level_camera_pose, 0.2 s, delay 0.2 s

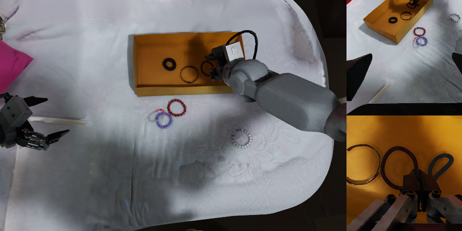R 136 1064 550, -20 83 52, 94 0 35, 4. L -273 787 284, 62 61 48, 61 1 -79, 98. Camera 1104, 0 94 34, 100 0 0
R534766388480583552594500535004 L432697321562561548561501421098

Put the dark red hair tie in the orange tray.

R534769387480583552594500535024
